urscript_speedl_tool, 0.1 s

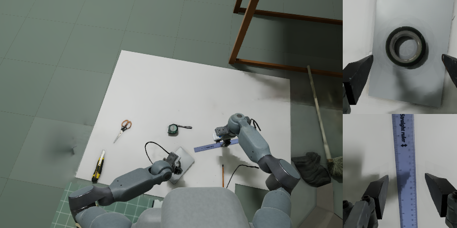R 301 1438 453, -11 99 -2, -20 0 98, 46. L 22 1420 314, 22 93 30, 82 -1 -57, 80. Camera 1489, 0 91 41, 100 0 0

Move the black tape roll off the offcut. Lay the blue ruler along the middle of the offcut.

speedl(in_tool([0.000, 0.000, 0.000, 0.00, 0.00, 0.00]), a=5) # right
rq_move(143) # right
speedl(in_tool([0.004, -0.002, -0.002, 0.01, 0.02, 0.02]), a=5) # left
rq_move(54) # left
